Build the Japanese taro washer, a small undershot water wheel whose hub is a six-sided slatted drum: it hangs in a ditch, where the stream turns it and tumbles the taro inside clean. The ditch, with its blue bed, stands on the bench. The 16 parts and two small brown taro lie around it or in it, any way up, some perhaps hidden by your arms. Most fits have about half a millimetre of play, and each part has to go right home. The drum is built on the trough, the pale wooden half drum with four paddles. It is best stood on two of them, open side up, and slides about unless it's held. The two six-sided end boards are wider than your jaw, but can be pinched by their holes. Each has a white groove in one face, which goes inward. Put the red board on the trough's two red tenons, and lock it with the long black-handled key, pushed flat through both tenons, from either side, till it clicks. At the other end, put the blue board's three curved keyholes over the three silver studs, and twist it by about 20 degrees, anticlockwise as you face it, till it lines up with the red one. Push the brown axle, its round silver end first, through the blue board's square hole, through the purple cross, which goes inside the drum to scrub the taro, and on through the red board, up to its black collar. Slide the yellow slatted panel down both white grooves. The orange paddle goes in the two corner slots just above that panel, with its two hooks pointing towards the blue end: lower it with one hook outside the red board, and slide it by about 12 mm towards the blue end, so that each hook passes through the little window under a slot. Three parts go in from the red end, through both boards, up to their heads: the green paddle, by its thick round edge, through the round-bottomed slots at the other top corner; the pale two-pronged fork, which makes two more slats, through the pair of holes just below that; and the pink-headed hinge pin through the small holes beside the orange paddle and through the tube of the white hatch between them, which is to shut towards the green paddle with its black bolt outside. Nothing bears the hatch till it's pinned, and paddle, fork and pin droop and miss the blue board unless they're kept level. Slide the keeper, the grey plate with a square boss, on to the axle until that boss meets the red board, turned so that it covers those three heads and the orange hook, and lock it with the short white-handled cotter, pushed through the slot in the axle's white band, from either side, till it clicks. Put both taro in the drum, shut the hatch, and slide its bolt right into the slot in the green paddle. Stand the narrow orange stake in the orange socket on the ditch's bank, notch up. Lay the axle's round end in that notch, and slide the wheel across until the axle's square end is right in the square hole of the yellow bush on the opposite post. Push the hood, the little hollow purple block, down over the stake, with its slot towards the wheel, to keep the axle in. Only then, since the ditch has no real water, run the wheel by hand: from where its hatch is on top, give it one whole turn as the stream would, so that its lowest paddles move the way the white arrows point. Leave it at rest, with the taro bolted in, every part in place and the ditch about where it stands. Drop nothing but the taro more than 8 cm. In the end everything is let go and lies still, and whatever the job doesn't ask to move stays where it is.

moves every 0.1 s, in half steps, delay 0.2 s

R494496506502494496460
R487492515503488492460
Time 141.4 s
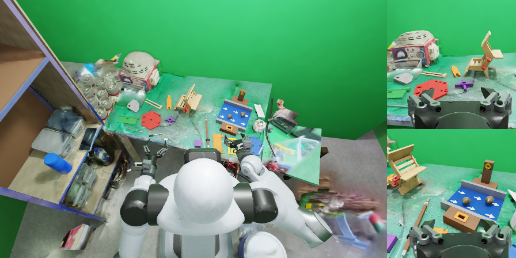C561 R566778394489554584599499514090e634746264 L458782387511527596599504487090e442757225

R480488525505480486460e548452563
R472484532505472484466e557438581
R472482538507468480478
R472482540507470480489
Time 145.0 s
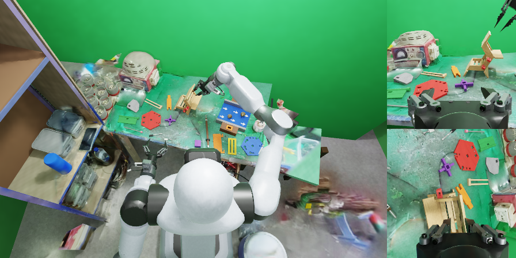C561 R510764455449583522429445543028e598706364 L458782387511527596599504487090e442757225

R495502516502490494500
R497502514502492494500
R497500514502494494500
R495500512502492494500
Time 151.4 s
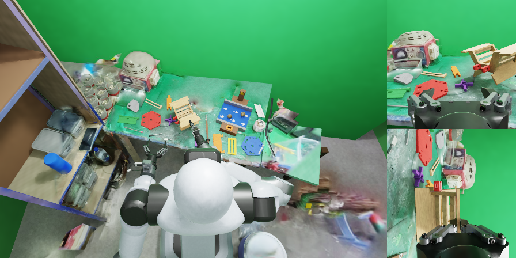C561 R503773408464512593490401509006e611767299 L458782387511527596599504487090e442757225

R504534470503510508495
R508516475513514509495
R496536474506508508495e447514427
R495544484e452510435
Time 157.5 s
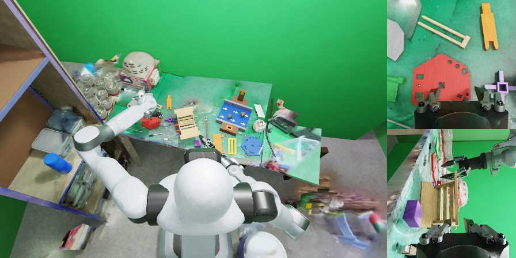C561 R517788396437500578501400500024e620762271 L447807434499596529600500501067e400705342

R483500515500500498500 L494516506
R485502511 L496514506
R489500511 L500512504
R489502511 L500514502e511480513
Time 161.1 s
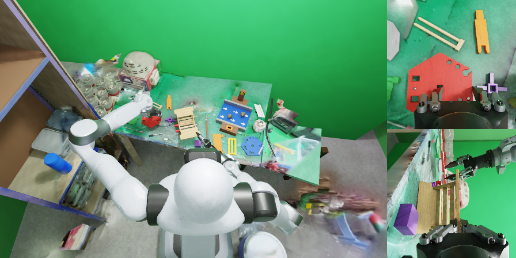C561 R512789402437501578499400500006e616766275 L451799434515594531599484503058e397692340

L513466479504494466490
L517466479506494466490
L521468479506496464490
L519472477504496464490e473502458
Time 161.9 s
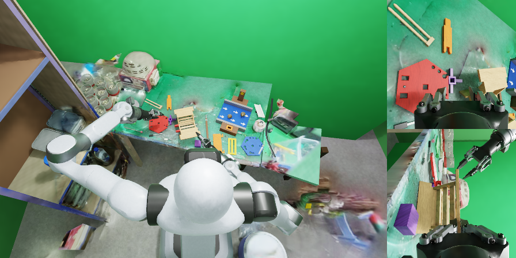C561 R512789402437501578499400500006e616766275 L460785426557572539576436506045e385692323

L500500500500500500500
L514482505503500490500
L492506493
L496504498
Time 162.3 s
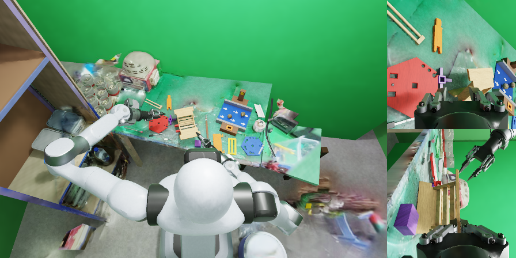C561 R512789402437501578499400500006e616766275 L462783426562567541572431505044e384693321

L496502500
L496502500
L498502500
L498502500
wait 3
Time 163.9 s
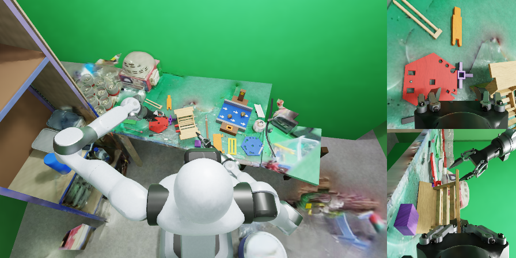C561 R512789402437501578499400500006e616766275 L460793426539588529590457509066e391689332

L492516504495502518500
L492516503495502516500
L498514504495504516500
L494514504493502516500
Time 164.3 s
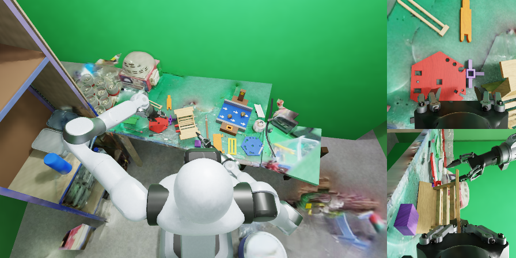C561 R512789402437501578499400500006e616766275 L460798426524595522596474508066e399685342

L498508502497502510500
L496508504497502510500
L494512502495502514500e532486524
L500506504499502510500e525488518
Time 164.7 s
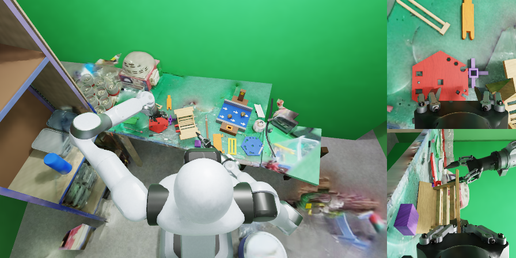C561 R512789402437501577499400500006e616766275 L459800426517597518598481508066e404684346

L496500502
L494500500
hold
hold
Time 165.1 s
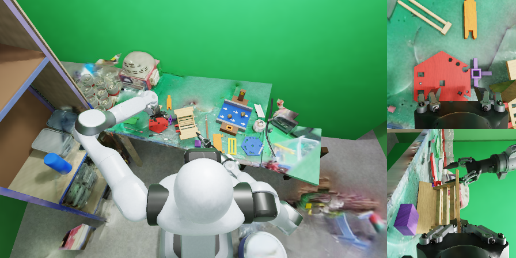C561 R512789402437501577499400500006e616766275 L459801427512598517599486507066e407683349

hold
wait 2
L502514504
L504526508498502500500
L504524506
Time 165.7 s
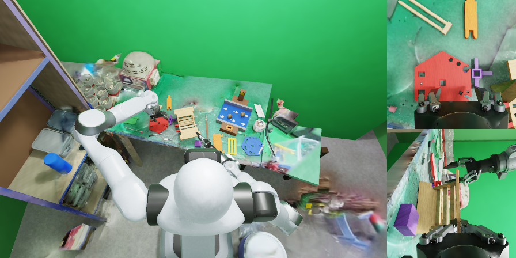C561 R512789402437501577499400500006e616766275 L459801427511598518599487507066e408683349

L502520506
L502520504
L504520502
L502516504
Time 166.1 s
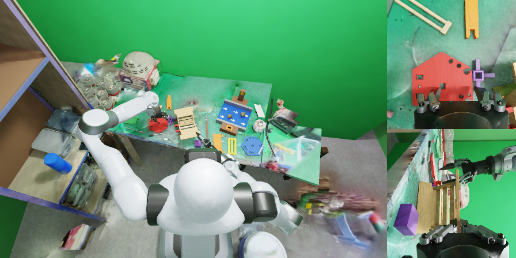C561 R512789402437501577499400500006e616766275 L459805428512598516599487506066e409685350

L502514504
L504514504
L504516502
L504512502
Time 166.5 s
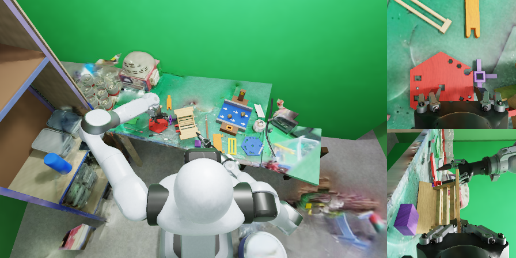C561 R512789402437501577499400500006e616766275 L460808429512598516599487506066e410687351

L502506500500500500477
L502502502500500500477
L502502502500500500484
L502502500500500500487
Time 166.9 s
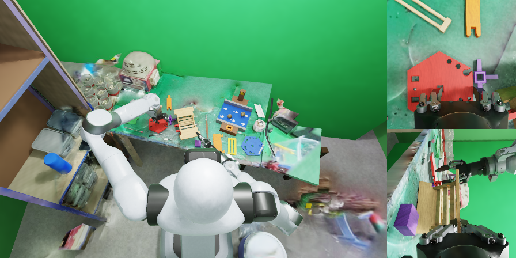C561 R512789402437501577499400500006e616766275 L460810429512598516599487506058e411688352

L502502500500500500487
L500502500500500500487
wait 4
L500484500
L500464500
L500452502
L500450504
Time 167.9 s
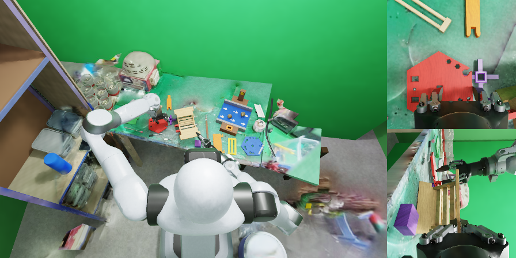C561 R512789402437501577499400500006e616766275 L460808428511598516599488506058e411687352

L502468500
L502484502
L500494500
L500494500
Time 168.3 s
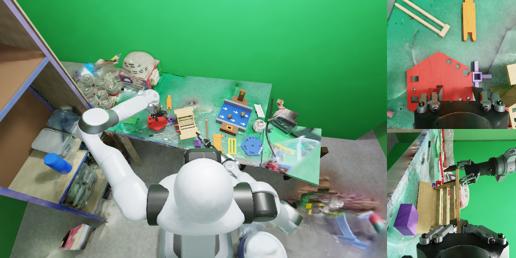C561 R512789402437501577499400500006e616766275 L460802429511598516599488506058e410684351

L500494500
L500494500
L500496502
hold
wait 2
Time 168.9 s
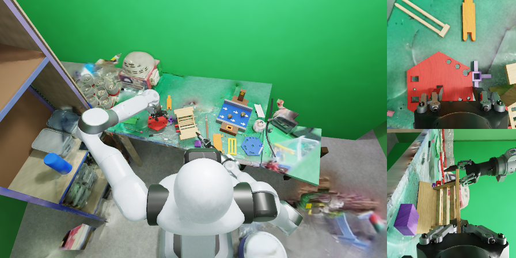C561 R512789402437501577499400500006e616766275 L460801429511598516599487506058e408684349

L502492498502498494490
L506486494501498486490
L509476489502498476490
L511470487506498470490
L511464485506496466490
L515464483506496464490
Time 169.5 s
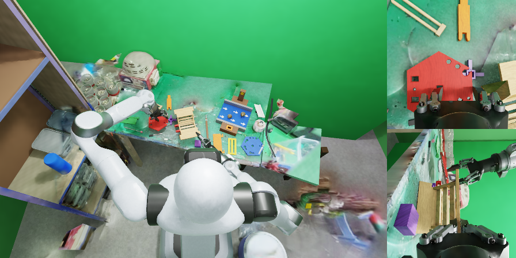C561 R512789402437501577499400500006e616766275 L462797427526595519596472508058e402684344

L515466483506496464490
L513470479504498464490
L513472481506498464490
L513474483506496466490
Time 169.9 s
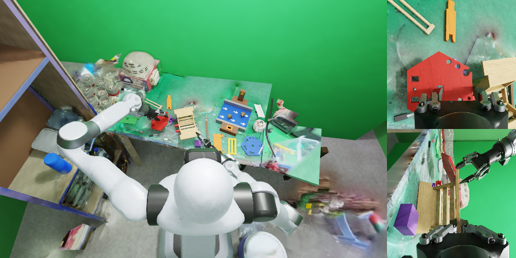C561 R512789402437501577499400500006e616766275 L465789424550583524584447508058e392687333

L513480481504496466490e478508467
L513480483504496464490e484508473
L507488482504496466490
L503492484506496466490
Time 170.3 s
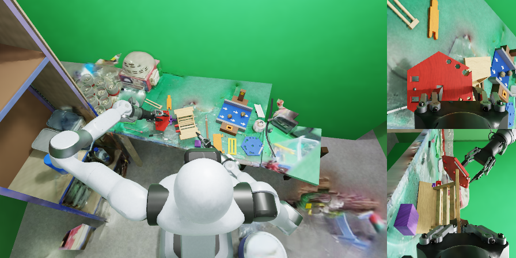C561 R512789402437501577499400500006e616766275 L469782421570566528567426507058e387690326

L507496484506496466490
L507498486504494466490
L507502484504496466490
L505506484504496466490e507524510
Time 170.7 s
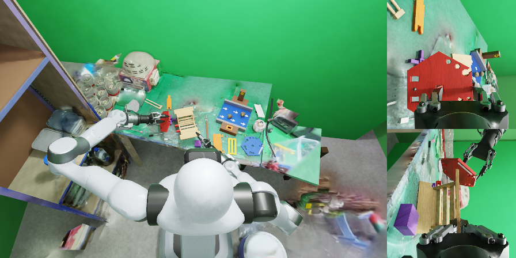C561 R512789402437501577499400500006e616766275 L471779418584544533545411505058e385695323

L505508484504496466490e511526515
L511512481504496466490
L509512481504496468490
L509512481502498470490
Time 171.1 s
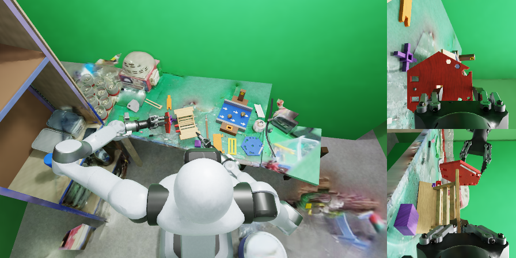C561 R512789402437501577499400500006e616766275 L473778415591519537519402502058e386701324

L509510489502498476490
L512512493503498484490
L512508497501500492490
L514506501
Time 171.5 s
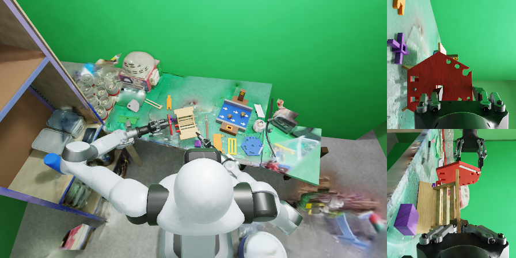C561 R512789402437501577499400500006e616766275 L475779413592501539502400500058e389708326

L514504505
L516506503e511496519
L516508501e513496519
L510504499
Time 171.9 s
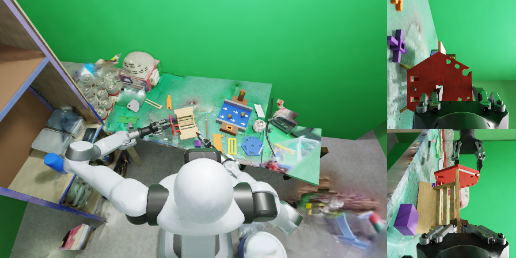C561 R512789402437501577499400500006e616766275 L478780413592500539500400500058e390710328

L506502500
L502500500
hold
hold
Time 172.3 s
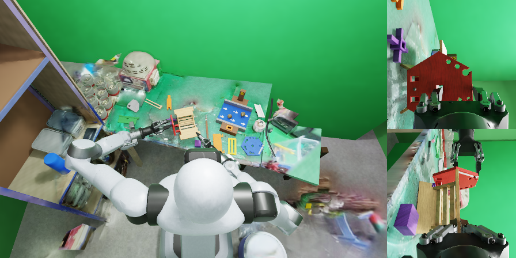C561 R512789402437501577499400500006e616766275 L479781413592501539501400500058e391709330

hold
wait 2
L504500498500500498490
L506500496500500496490
L508502497
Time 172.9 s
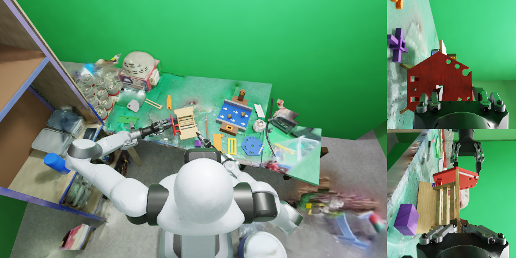C561 R512789402437501577499400500006e616766275 L479781413592500538500400500058e392709330

L510502501
L510500503
L512500503
L512500501
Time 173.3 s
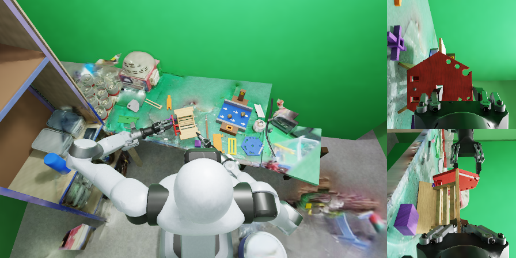C561 R512789402437501577499400500006e616766275 L480781413592499538499400500058e392710331

L514500501
L510500501e507494510
L510500499e505492510
L508500497
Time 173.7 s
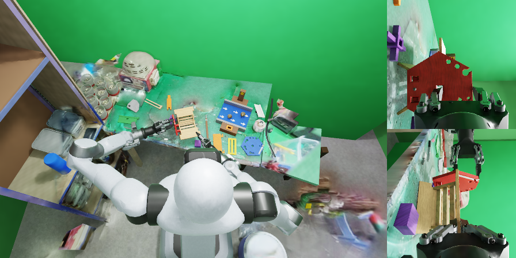C561 R513789402437501578499400500006e616766275 L481781414592499539499400500058e393710331

L506500498
L506500498
L506500498
L506500498
L506500498
hold
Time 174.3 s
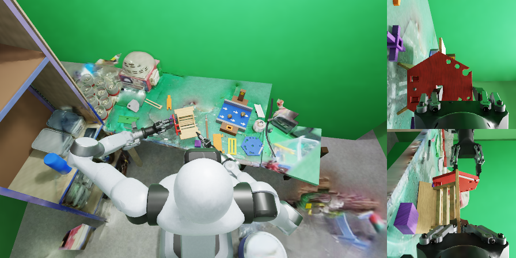C561 R512789402437501578499400500006e616766275 L482781414592499539499400500058e393710332

R502500504 L494500502
R502500504 L496500502
R504500504 L496500500
R504500502 L496500500
R502500502
hold
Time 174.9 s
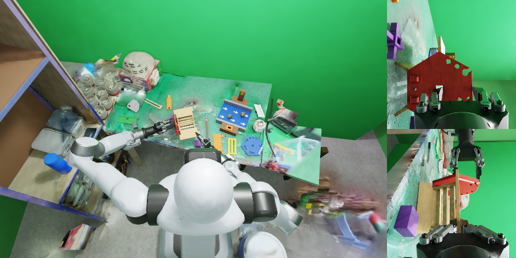C561 R512789401436501577500400501006e616766275 L483781414592499538499400500058e393710333

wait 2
L506500502
L512500503
L514500503
L518500501
L520500501
L518500501
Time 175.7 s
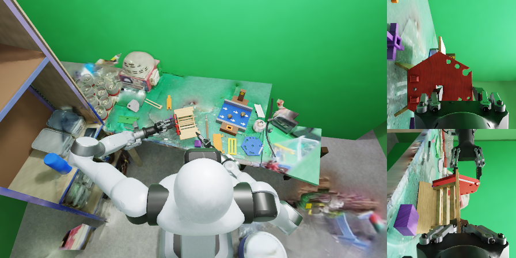C561 R512789402437501578499400500006e616766275 L484781414592499539499400500058e394710333

L510500499
L506500498
L506500498
L504500498
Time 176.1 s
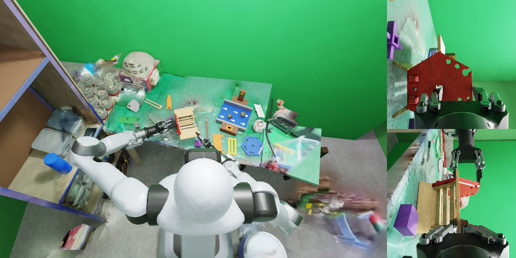C561 R512789402437501578499400500006e616766275 L486781415592499539499400500058e394710334

L504500498
L504500500
L504500500
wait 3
L504500500
L508500501
L506500500
L506500500
L504500500
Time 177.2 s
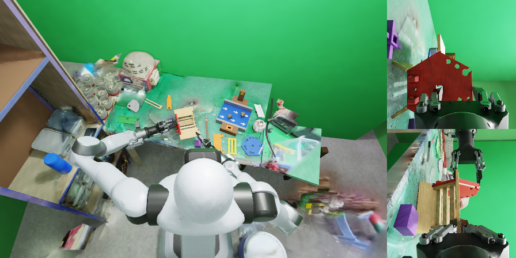C561 R512789402437501578499400500006e616766275 L486781415592499539499400500058e394710334

L504500500
L504500500
L504500500
L504500500
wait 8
L500500498
L498500498
L498500500500500498514
L498500500500500498509
L494500500500498500506
L492504499
L492504499
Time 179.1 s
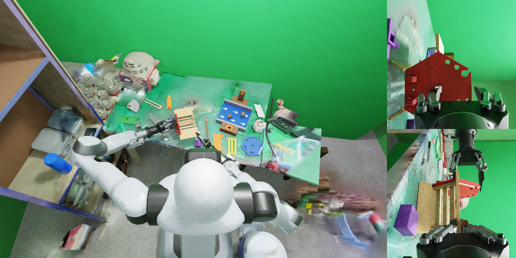C561 R512789401437501577499400500006e616766275 L487780415592498539498400500066e395710334

L494502500
L480502493
L465502488
L455502485502500502460
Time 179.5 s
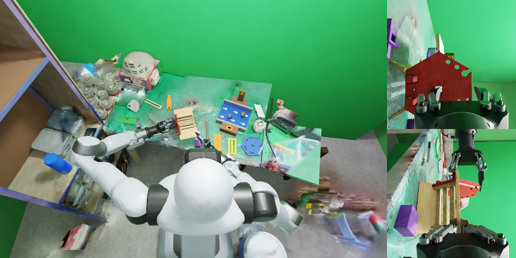C561 R512789401437501577499400500006e616766275 L486781414592498539498400500066e394710333

L451500487504502502460
L456504495510504507468
L466510502517506513487
L468510504523508517500
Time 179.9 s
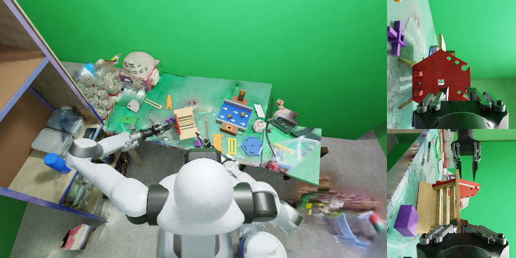C561 R512789401437501577499400500006e616766275 L478782410593499536500400497027e392709331

L466512504525512520500
L462514504527512520500
L462512508529512520500
L464516504527512522500
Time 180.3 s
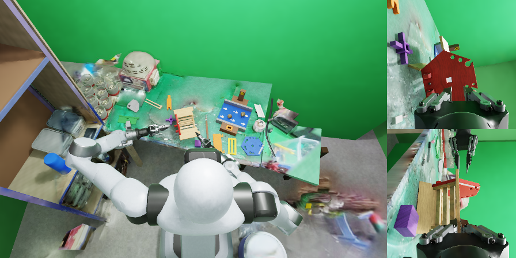C561 R512789401437501577499400500006e616766275 L473785409596506529511402482024e392708332

L464512504527512520500
L464512504527514520500e498502498
L464514504527514522500e498502496
L462508508529512518500
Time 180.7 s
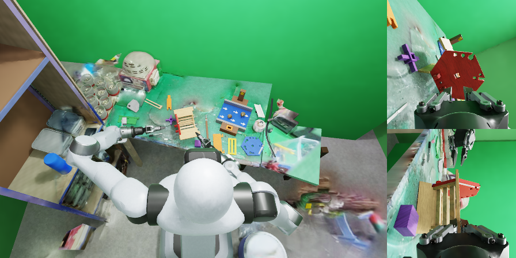C561 R512789401437501577499400500006e616766275 L466790407597518519524412460024e393707333

L460510505529512518500
L462512504527512520500
L466512502527514520500
L464512502527514520500
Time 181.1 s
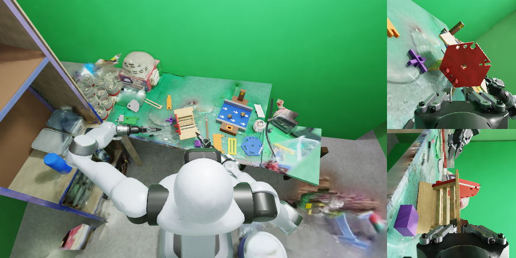C561 R512789401437501577499400500006e616766275 L460793407595527514530424443024e393707333

L462512502527512520500e489492487
L462512504529512520500e487490483
L464510504529512520500
L468510502527514520500
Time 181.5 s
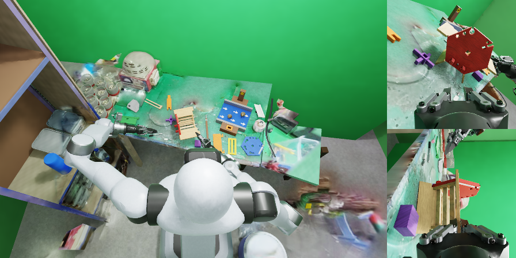C561 R512789401437501577499400500006e616766275 L452797406591539510533441426024e392705332

L466508502527514518500
L466512500527512520500
L466512498527512520500
L472510498525514518500
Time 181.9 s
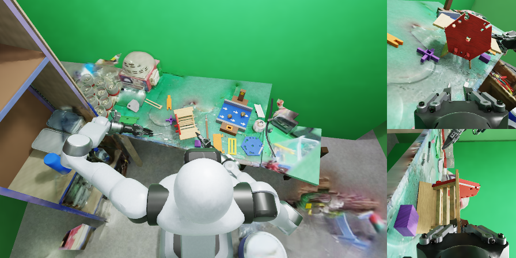C561 R512789401437501577499400500006e616766275 L444801406584553510532466412024e390701330

L474508500523512517500
L482502501517508511500
L484502501512506507500
L488504501512506507500
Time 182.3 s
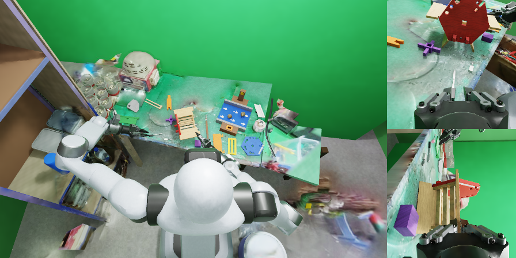C561 R512789401437501577499400500006e616766275 L439804405579561511527482405024e388698328

L486502501512506507500e489500483
L488500501512506507500e489500483
L494498506510502503500
L494498502508504503500
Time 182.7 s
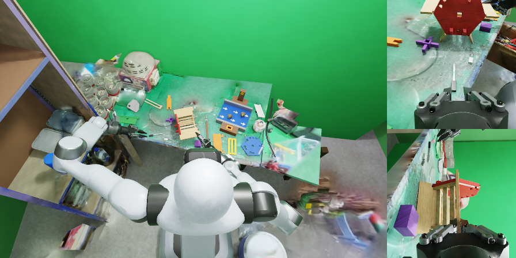C561 R512789401437501577499400500006e616766275 L436805405575565513523493403024e387697325

L488500503510504507500
L490498503508502503500
L500496500
L500496502
